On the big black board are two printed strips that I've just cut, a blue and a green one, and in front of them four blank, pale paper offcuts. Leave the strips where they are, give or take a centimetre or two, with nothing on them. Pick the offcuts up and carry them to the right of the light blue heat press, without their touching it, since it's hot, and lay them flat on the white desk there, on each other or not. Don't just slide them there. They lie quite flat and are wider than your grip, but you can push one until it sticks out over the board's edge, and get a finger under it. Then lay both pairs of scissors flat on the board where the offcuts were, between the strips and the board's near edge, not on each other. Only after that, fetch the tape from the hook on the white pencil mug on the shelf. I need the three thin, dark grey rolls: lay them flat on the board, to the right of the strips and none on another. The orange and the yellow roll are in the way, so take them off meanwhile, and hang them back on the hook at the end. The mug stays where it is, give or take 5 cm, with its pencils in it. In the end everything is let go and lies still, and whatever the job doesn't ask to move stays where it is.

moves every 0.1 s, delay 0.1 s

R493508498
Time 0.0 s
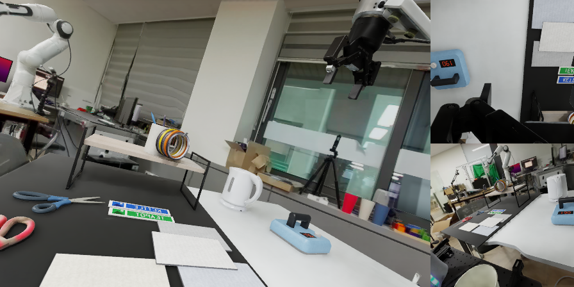C500 R563452378493599512408498461089e609392257

R486516497
R476526495499500500500
R468532495
R464536495499501501500
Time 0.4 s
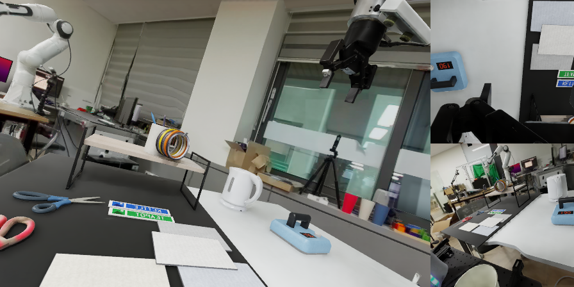C500 R560457376494599511408499460089e609392257

R472527497
R472527497
R470528497499502502500
R466533495
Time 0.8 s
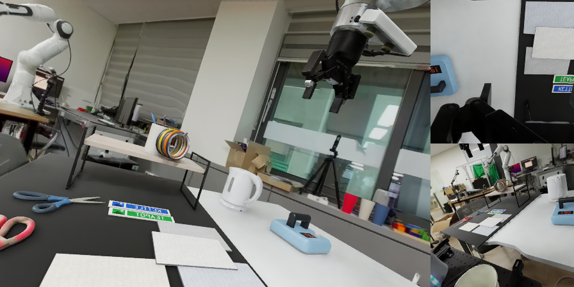C500 R552466374495599510408499460089e607390260

R472526497
R472528497499502501500
R470529497
R466533496499502501500
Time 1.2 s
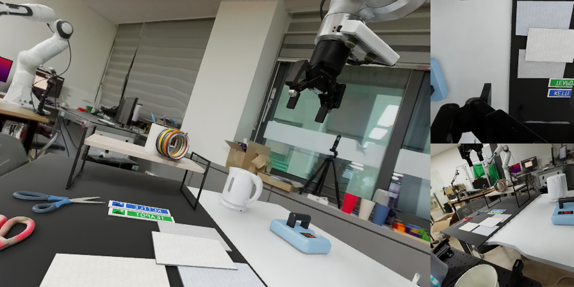C500 R545475372495600508408499460089e605389263

R472526496
R471528496499501501500
R469529496499501502500
R466533495498502502500
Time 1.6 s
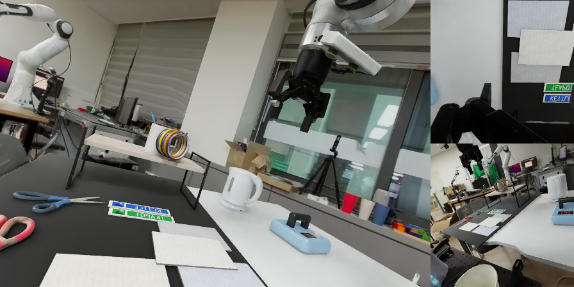C500 R537483371496600507408499460089e602388267

R472527496
R471528497
R469530497
R465534495499501502500
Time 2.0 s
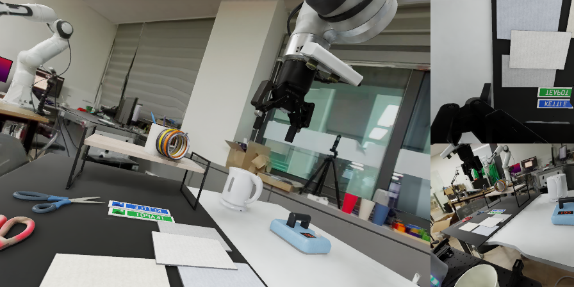C500 R530492369496600506408498461089e598387273

R471527495
R471529496498502501500
R469530496498502501500
R465533496498502502500
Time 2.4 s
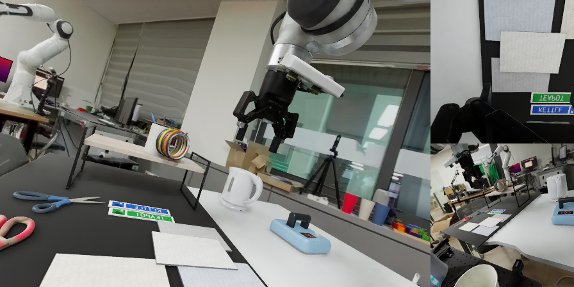C500 R522501367496600504408498460089e594386279

R470526497
R468527498
R466528498498502501500
R462532497
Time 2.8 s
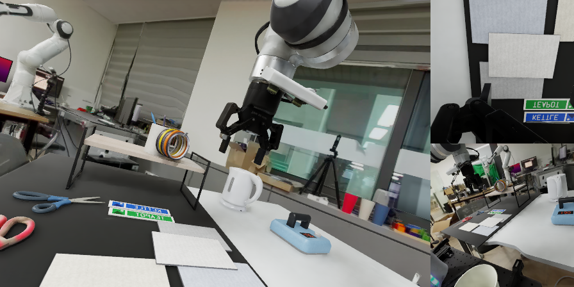C500 R515510365496600503408497461089e589386286

R468526499
R467528500
R467529501499501501500
R464533500
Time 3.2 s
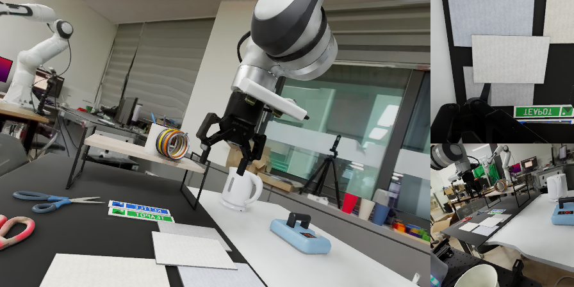C500 R507518362495600501408496462089e582387294

R470526500
R469529500499501500500
R467530500
R463534500499501500500
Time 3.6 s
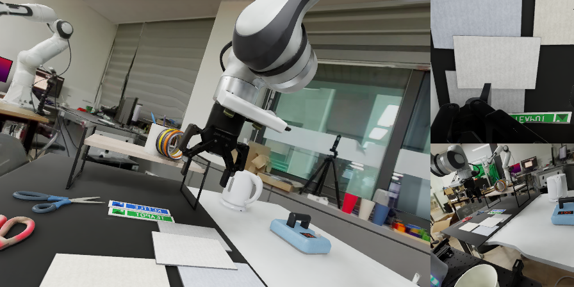C500 R500527360495600500408496462089e576390302

R469527500
R468530500499501500487
R468532500500501500487
R467534500500501501489
